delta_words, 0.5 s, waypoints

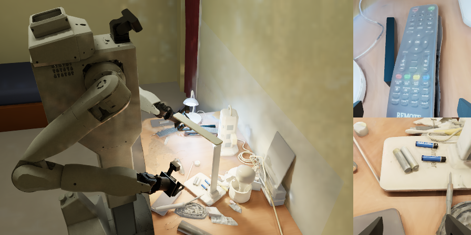R 8 1027 964, 62 58 53, 64 0 -77, 54. L 76 1065 1484, 80 58 18, 9 17 -98, 80. Camera 1141, 0 56 83, 100 0 0

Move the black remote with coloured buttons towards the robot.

R right 0 open 1 L right 12 down 47 away 9 tipnear 8 cw 8 tipright 3 close 1
